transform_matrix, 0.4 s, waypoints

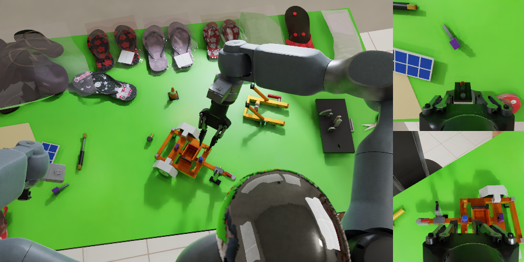R 431 -12 125, -37 33 -87, 65 76 1, 27. L 409 543 72, 12 39 -91, -99 16 -6, 32. Camera -38 104 1206, 43 -8 -90, -18 -98 0
right matrix: -0.662 0.651 -0.372 0.431 0.564 0.759 0.326 -0.012 0.494 0.006 -0.869 0.125; gripper: 0.027
left matrix: -0.120 -0.985 0.122 0.409 -0.906 0.159 0.392 0.543 -0.405 -0.063 -0.912 0.072; gripper: 0.032

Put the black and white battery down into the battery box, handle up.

right matrix: -0.372 0.904 -0.210 0.447 0.700 0.422 0.577 -0.115 0.610 0.068 -0.790 0.130; gripper: 0.028
left matrix: 0.119 -0.972 0.204 0.415 -0.993 -0.111 0.048 0.405 -0.024 -0.209 -0.978 0.102; gripper: 0.000
